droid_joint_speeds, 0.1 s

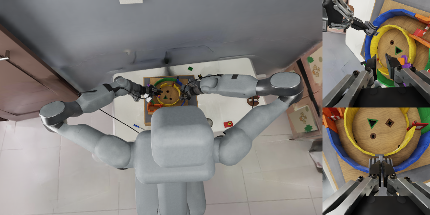R joints 49 40 -112 115 80 -29 -6, 398 -117 172, 15 33 -93, 92 -39 2, 7. L joints -20 -30 78 -109 6 -20 24, 411 33 226, 15 -73 -67, -41 57 -71, 17. Camera -43 50 1316, 31 -1 -95, -5 -100 0

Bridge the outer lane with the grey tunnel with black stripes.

[0.19, 0.17, -0.24, 0.02, 0.15, 0.16, 0.05, 1.00, 0.00, 0.00, 0.00, 0.00, 0.00, 0.00, 0.00, 0.81]
